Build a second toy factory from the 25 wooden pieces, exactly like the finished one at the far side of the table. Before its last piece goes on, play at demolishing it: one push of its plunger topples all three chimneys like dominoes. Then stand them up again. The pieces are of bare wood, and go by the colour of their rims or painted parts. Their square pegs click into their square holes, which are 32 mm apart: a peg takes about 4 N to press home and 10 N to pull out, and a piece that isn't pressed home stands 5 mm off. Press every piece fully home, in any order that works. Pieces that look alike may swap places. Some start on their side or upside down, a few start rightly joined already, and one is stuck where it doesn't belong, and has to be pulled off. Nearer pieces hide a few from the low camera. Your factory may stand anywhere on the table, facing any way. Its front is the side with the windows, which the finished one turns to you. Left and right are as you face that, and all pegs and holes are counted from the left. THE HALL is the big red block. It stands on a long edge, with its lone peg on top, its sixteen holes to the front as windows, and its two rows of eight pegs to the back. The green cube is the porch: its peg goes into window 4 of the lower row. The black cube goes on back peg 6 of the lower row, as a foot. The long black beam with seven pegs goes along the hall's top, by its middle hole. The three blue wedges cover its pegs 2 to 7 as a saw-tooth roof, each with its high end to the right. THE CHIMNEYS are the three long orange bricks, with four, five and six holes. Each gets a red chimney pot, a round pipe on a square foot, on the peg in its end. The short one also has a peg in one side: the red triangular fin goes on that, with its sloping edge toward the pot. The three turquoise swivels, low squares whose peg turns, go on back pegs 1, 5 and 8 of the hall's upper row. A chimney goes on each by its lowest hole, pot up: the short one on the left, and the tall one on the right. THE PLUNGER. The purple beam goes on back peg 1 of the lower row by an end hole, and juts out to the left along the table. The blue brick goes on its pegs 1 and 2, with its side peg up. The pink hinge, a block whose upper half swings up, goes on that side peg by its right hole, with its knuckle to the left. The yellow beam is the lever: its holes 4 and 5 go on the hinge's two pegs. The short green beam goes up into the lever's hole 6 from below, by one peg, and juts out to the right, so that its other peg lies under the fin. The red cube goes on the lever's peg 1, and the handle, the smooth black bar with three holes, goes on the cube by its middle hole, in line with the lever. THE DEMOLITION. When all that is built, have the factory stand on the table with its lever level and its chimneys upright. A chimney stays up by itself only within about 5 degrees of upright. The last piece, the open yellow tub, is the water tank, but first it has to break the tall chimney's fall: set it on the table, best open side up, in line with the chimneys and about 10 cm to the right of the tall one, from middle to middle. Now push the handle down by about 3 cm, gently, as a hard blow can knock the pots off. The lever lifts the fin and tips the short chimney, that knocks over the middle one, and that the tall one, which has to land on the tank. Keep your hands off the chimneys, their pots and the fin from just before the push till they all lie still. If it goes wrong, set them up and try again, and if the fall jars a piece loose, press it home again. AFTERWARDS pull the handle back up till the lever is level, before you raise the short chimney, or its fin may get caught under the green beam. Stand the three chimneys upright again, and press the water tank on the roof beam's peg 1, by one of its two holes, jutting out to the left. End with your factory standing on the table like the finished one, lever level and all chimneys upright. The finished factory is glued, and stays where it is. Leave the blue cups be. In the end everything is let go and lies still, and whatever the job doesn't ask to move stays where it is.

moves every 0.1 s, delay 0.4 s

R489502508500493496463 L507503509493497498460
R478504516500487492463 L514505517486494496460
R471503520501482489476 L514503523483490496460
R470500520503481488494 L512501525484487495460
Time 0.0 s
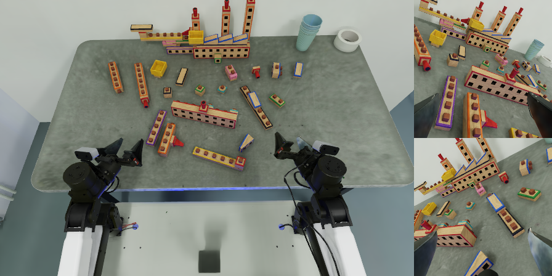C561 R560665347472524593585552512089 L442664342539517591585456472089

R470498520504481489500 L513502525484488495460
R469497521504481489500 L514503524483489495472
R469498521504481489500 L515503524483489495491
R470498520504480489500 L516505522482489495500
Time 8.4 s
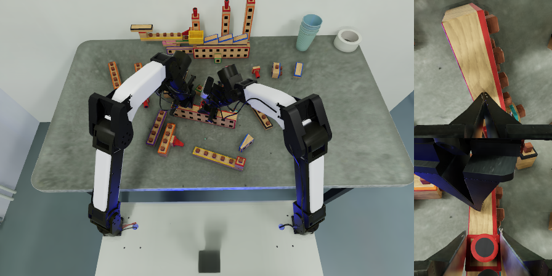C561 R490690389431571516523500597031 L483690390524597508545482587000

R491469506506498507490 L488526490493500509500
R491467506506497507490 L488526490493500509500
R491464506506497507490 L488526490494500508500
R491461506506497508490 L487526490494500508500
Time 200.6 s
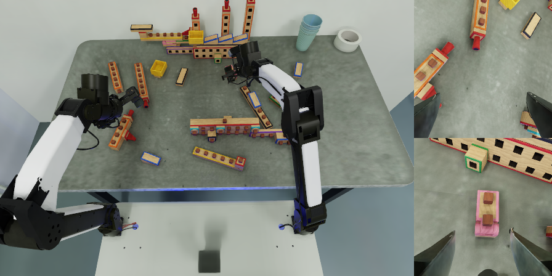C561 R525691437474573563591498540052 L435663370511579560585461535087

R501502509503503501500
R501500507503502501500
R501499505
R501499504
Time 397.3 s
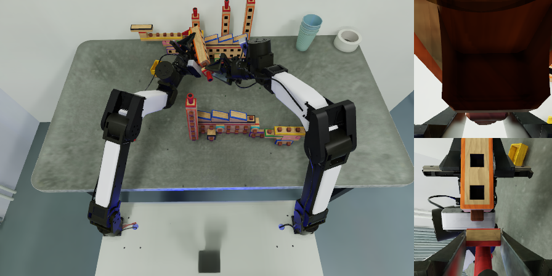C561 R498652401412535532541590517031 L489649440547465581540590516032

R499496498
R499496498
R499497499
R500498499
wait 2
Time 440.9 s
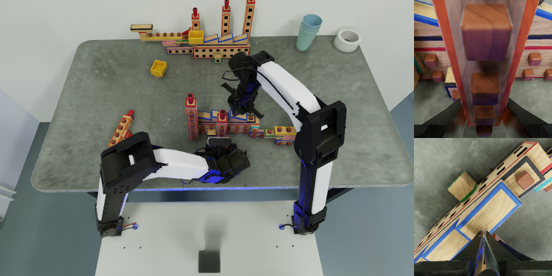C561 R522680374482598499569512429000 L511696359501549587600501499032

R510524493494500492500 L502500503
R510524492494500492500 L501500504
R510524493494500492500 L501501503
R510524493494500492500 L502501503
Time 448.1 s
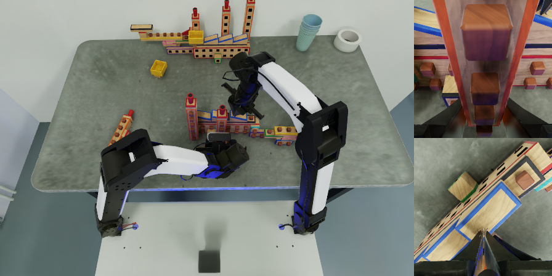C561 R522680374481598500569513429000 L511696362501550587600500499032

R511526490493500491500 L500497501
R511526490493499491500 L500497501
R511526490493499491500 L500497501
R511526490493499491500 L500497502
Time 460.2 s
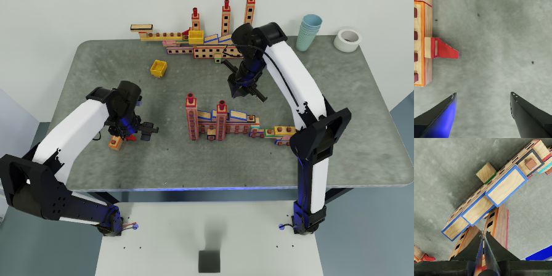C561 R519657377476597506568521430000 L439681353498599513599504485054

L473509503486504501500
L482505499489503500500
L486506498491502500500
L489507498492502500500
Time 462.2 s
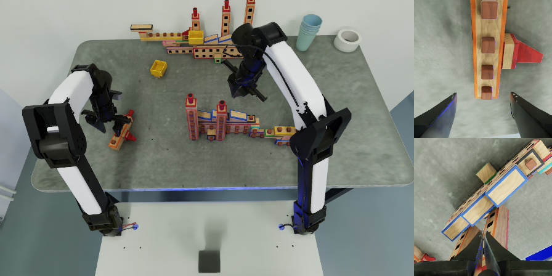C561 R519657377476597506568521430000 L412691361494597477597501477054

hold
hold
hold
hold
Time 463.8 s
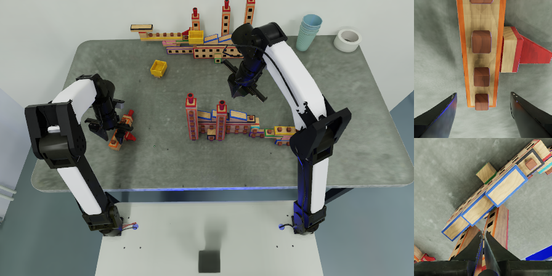C561 R519657377476597506568521430000 L413699357495596474597499477054

L498507500
L498504501
L499502501
L499502500499500500460
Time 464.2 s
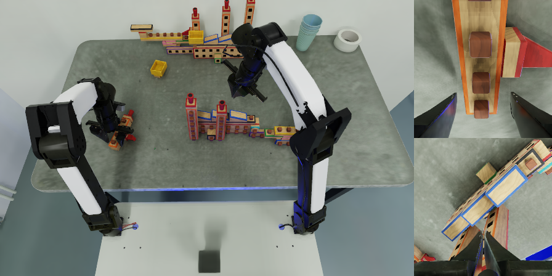C561 R519657377476597506568521430000 L413701356495597475597499477054

L499502500499500500460
L499501500500500500460
L499500501500500500470
L499500501500500500470
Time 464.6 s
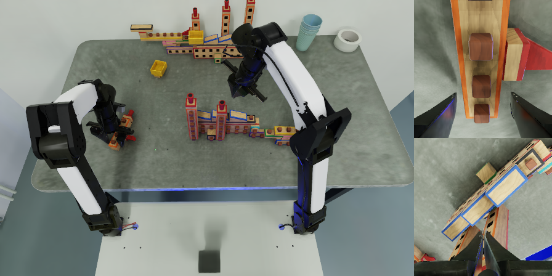C561 R519657377476597506568521430000 L413703356495597475597499477047

L499500500500500500470
hold
hold
hold
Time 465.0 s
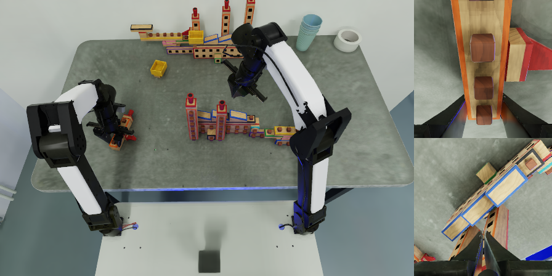C561 R519657377476597506568521430000 L413703356495596474597499477032

hold
R515499497502505499500 L503486497501500500490
R529498493504510499500 L506472493502500500490
R529496496504510499500 L507471492
R530497498505510498500 L512473488504499499490
R533500495504511498500 L519475482506499499490
R537498495505512498500 L522473480507498498490
R537497495506513498500 L524476480508498498490
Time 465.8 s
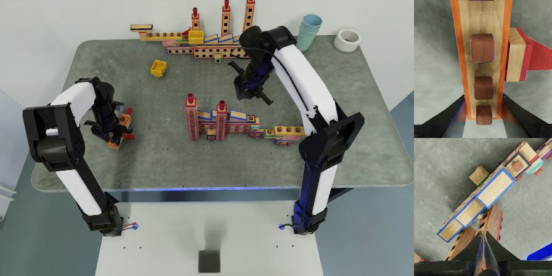C561 R523656375475597508565522427000 L413699355495597475597499477032

R537498495506513498500 L527479479509498498490
R539498494506513498500 L528479478510497498490
R525499498504508498500 L519487486506497498490
R525499497503508498500 L520488487506497498490
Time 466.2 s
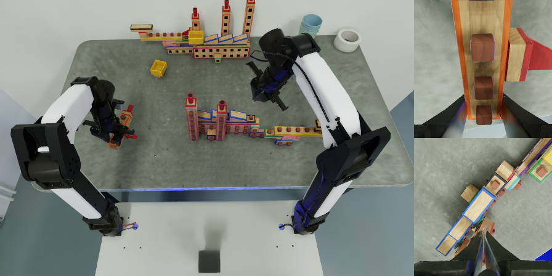C561 R535654373478596517555526421000 L418689350495598482597501477032

R530499495504510498500 L524486485509498498490
R539497492505513498500 L531481482512498498490
R526498496504508498500 L520488489508497498490
R525499496503508498500 L520490489507496498490
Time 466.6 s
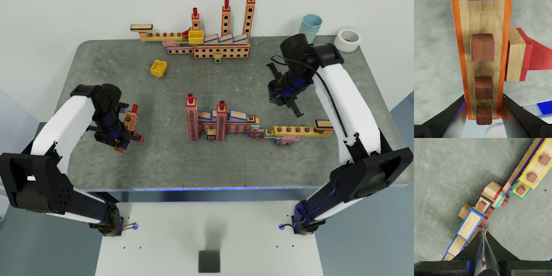C561 R548653370482595526543531416000 L428682342497600493598501478032

R530499495504510498500 L525488487509497498490
R538497492505512498500 L533484485513497498490
R526498496504508498500 L520489491509496499490
R526498496503508498500 L520490493510495499490
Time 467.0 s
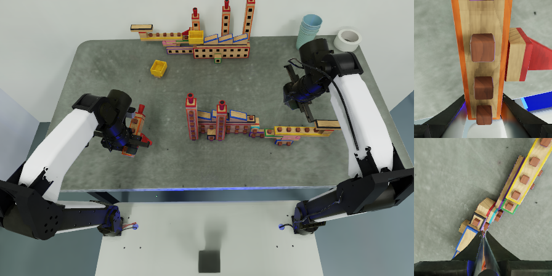C561 R559652368487594533534535413000 L437677337499600503598502479032

R531498494504509498500 L526489492512496499490
R538497491505511498500 L534487490514496497490
R524498495504507499500 L521490496511495497490
R523498496504506499500 L522491498512494497490
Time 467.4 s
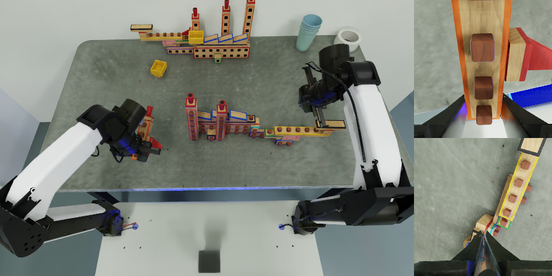C561 R569651366492592539523539411000 L447673332500599514598503479032

R529498494504508499500 L529490497514495498490
R537496492505511498500 L537490495516496497490
R524498495503507498500 L523491500512495497490
R505502501502497499500 L523492503513495496490
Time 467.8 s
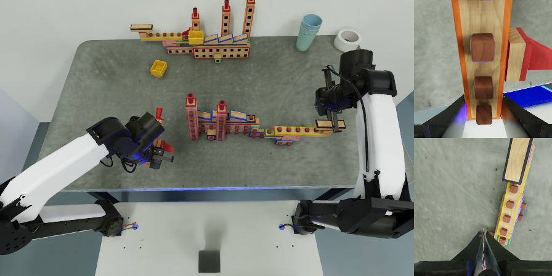C561 R581650364498590544512544411000 L457671328501597525598504481032

R493505505501489500500 L530493503515495496490
R490506507501486501500 L540493501517496496490
R494504505501490501500 L526493503512496496490
R494505505501490501500 L525495506512496496490
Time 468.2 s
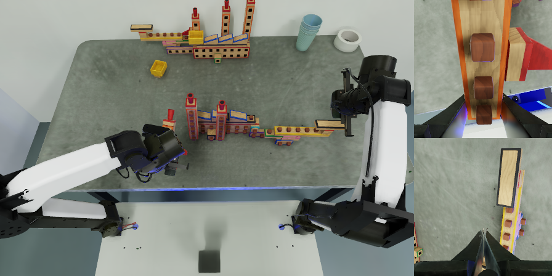C561 R590649362504588548503548412000 L467670325502593537598505482032

R492505506501489500500 L530496507515496496490
R490507507501486500500 L540498506517496495490
R492504505501490500500 L526495506513496495490
R492504505501490500500 L525496508513497496490
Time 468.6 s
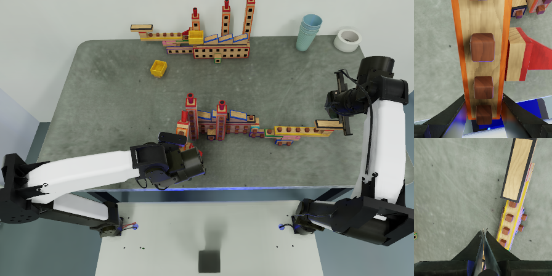C561 R587650363496587548515548414000 L479669324502587550599506485032

R491505506501488501500 L530498510515497496490
R489507507501486501500 L538502511516497496490
R492504505501490501500 L525498508512497496490
R492504505501490500500 L524499510512497496490
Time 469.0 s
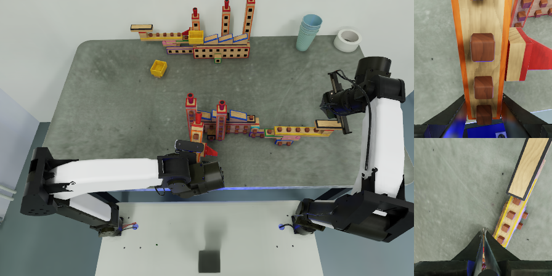C561 R584652365490587548525549416000 L490671325503579562599506488032

R491505506501488500500 L529501512514498496490
R488505507501485501500 L536505514516498496490
R492503505502490501500 L524499510512498496490
R492502505502490501500 L523500511512498496490
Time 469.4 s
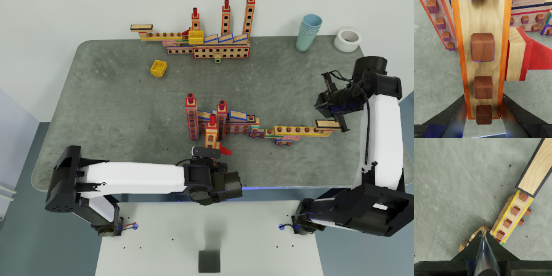C561 R581654366482587546535549420000 L501674328503570571599505490032

R491503506502488501500 L528503514513498497490
R488505507501485501500 L534508516515498497490
R492502505501489500500 L522502511511498497490
R491503504501490500500 L521501512511498497490
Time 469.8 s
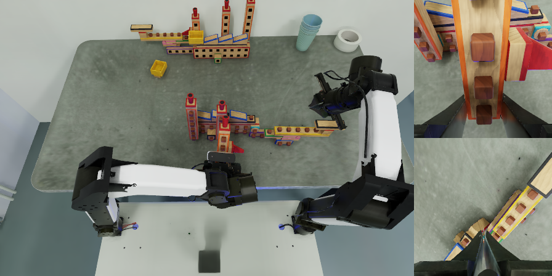C561 R578656368475586543545550426000 L511678332503561579600504493032

R490504505502488501500 L526504515512498497490
R488505506502485502500 L531510518514498498490
R492502504501490501500 L520504512510498498490
R491502504501490501500 L519503513510498498490
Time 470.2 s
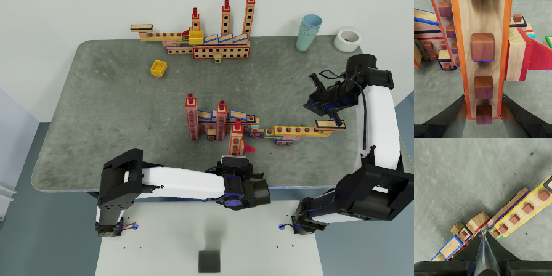C561 R575658369468586540553551432000 L520682335503552585600503494032

R490503505501488501500 L523505517512498497490
R488505506501485502500 L527512521513498498490
R486506506502483502500 L525512523512498498490
R485506507502482502500 L524510525511498498490
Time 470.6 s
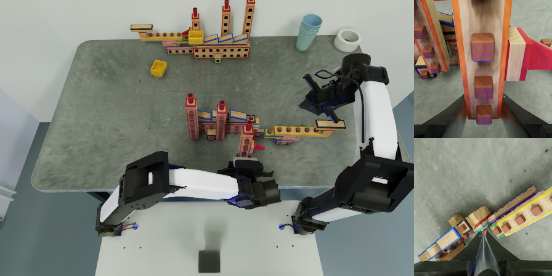C561 R571659371462585535562552441000 L530688340503543590600502496032

R487504506502485502500 L519507521509498498490
R486505506502484502500 L510501513506498498490
R484506507501481502500 L503495506504498499490
R482508508501478503500 L501493503503498499490
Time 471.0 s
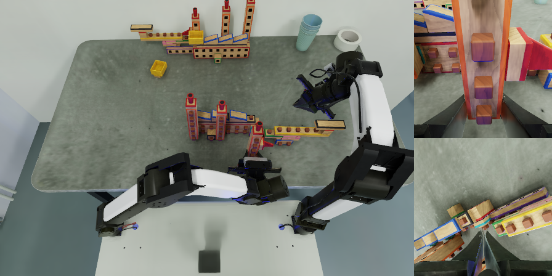C561 R567662373454584528570554453000 L539695348503532595600501497032

R482508507501478503500 L500495503503499499490
R482508507502478503500 L499497503
R481508507502478503500 L499497503
R481508507501477503500 L499497503
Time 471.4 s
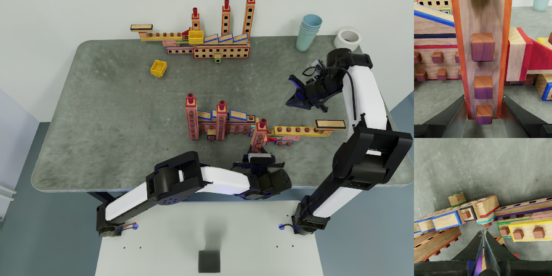C561 R562664376448583519577555469000 L542697354502528596600501498032

R481508506501477503500 L499497503
R482508505501478504500 L500497503
R482508505501478504500 L500498503
R476508501500486503500 L500498503
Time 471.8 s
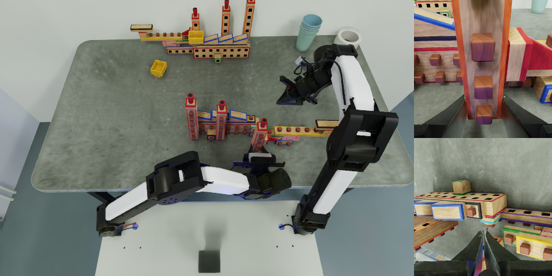C561 R556667379443582505581558491000 L543696354503527596600500497032

R470508495499493503500 L501499503
R470507495 L501499503
R474506498 L501499502
R479504499 L501498501
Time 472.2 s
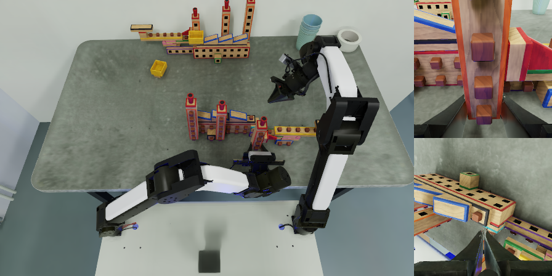C561 R549671382441580491579559513000 L542696356502526596600501497032

R487502499 L501498500
R489501499 L501498500
R490502499 L501498500
R488502498
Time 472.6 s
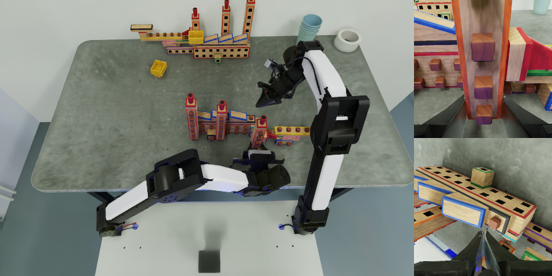C561 R541674379441580487578560517000 L542696357502526597600501498032

R490502498
R490501499
R490501499
R490501498
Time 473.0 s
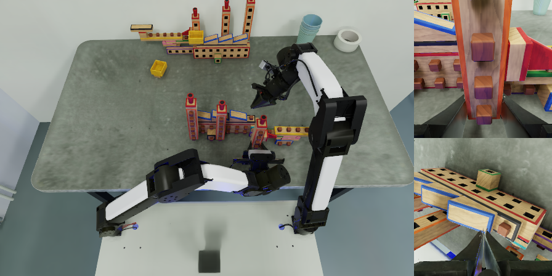C561 R536675379441580487578560516000 L542696357502526597600500497032

R493501498
R496500499
R498499500
R498499499
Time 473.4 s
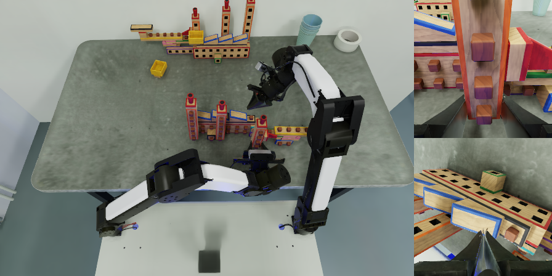C561 R533676379441580488578560516000 L543696357502526597600500498032

R498499499
R498499499
hold
hold
hold
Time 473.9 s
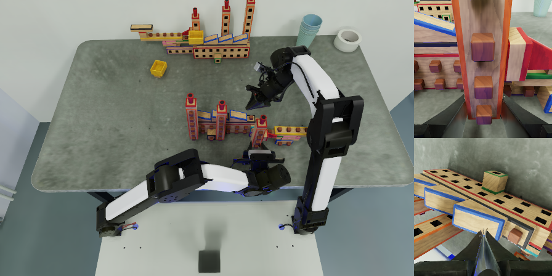C561 R532676378441580488578560516000 L542696357502525597600500498032

hold
R499506500
R499512500
R499516500
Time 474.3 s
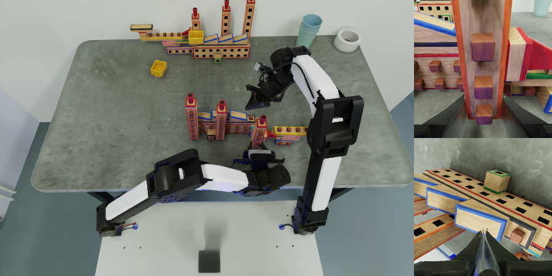C561 R532676378440579487577561516000 L542696357502525597600500498032

R499516500
R502516500500500499500
R505515500499500497500
R507514500499500495500
R509515500498500494500
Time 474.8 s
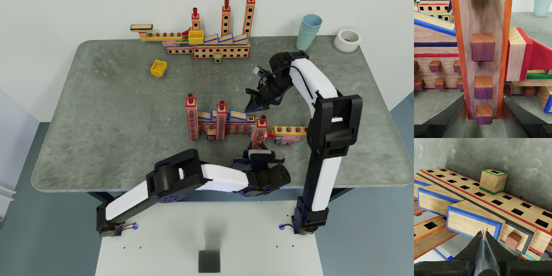C561 R531680378440579487577561515000 L542696357502525597600500498032

R509516499498500493500
R509516499498500493500
R510518499498499492500
R512521499498499490500
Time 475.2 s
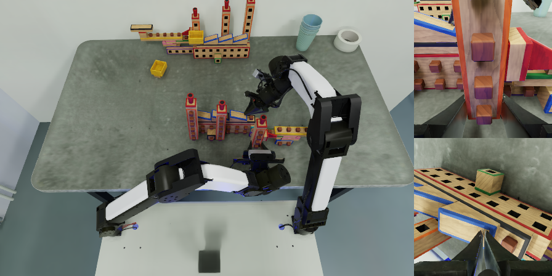C561 R531682377440579487577562515000 L542696357502525597600500498032

R513523498497499489500
R514525498497499488500
R514525498498499488500
R514525498498499489500
R514525498498499489500
R514525498497499488500
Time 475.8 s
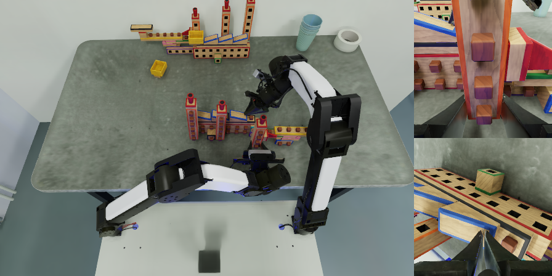C561 R531682377439578487577562514000 L542696357502525597600500498032

R514525498498499488500
R514525498498499488500
R514524498498499488500
R514525498497499488500
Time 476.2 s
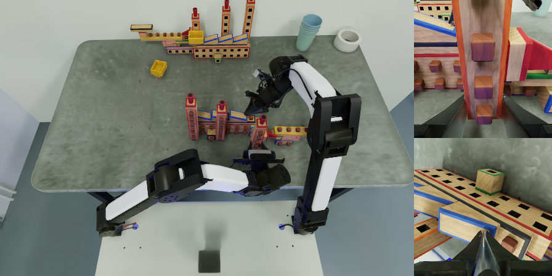C561 R531682377439578487577563514000 L542696357502525597600500498032

R514525498497499488500
R514525498498499488500 L500500501
R514524498498499488500 L500500502
R514525498498499488500 L500500503
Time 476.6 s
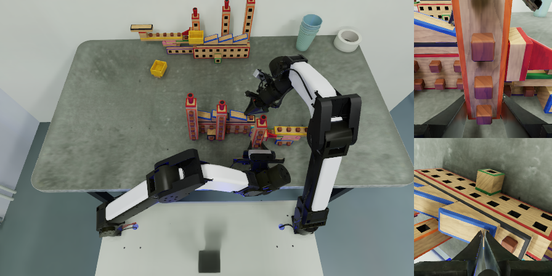C561 R531682377439578487577563514000 L542696357502525597600500498032

R514525498498499488500 L500501503
R514525498498499488500 L500501504499499501490
R514525498498499488500 L501501503
R514525498497499488500 L500502503
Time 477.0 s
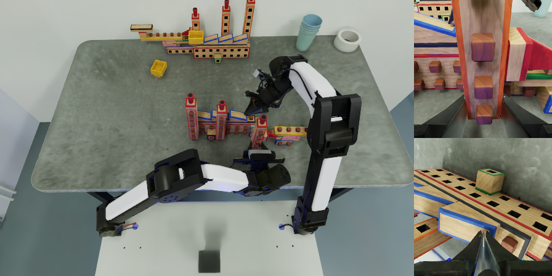C561 R531682377439578487577563514000 L543696357502525597600500498032

R514525498497499488500 L499502503
R514524498498499488500 L500502503
R514525498498499488500 L501502503
R514525498498499488500 L501502503
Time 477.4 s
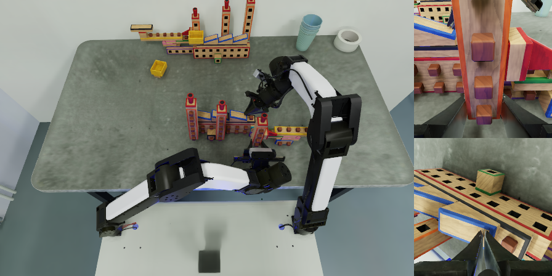C561 R531682377439578487577563515000 L543695358501525597600501499032

R514525498498499488500 L501502503
R514525498497499488500 L501501503
R514525498497499488500 L502502503
R514524498498499488500 L502502502
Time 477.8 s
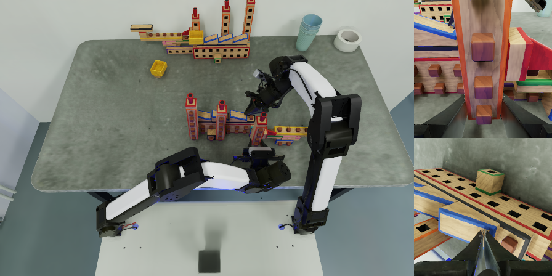C561 R531682377439578487577563514000 L542696360500525597600501500032

R514524498498499488500 L502502501
R514525498498499488500 L502502500
R514525498498499488500 L502502500
R514525498498499488500 L502502501
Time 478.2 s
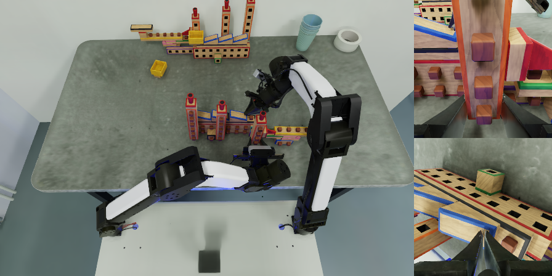C561 R531682377439578487577563514000 L542696361500525597600501500032

R514525498497499488500 L501501502
R514525498497499488500 L501501503
R514524498497499488500 L500500504
R514524498498499488500 L501500504
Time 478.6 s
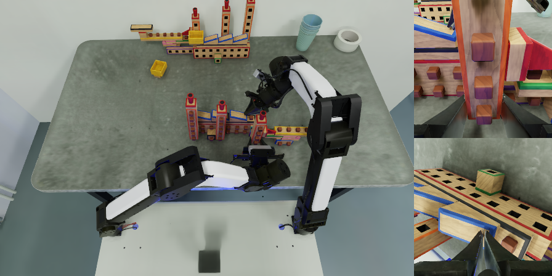C561 R531682377439578487577563515000 L542696361500525597600501500032

R514525498498499488500 L501501504
R514525498498499488500 L501500503
R514525498498499488500
R514525498498499488500 L500500502
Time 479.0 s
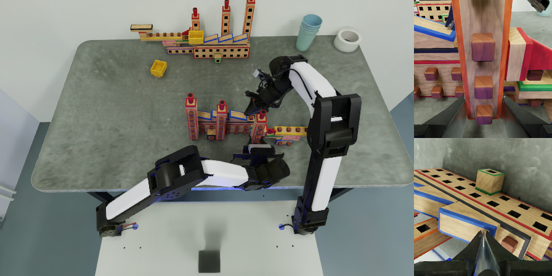C561 R531682377439578487577563514000 L542696362501526597600501499032

R514525498498499488500 L499500504500499500490
R514525498497499488500 L498499506
R514524498497499488500 L497499508501498500490
R514524498497499488500 L497499508
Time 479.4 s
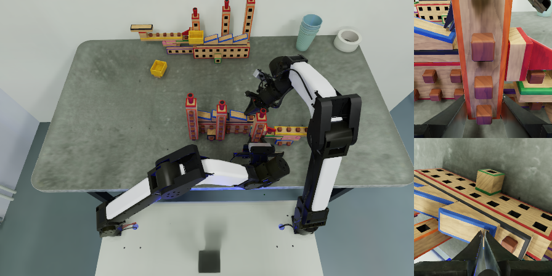C561 R531682377439578487577563515000 L543696363501526597600501499032

R514525498498499488500 L497498509
R514525498498499488500 L496498510
R514525498498499488500 L495498512500498499490
R514524498498499488500 L494497513501497498490
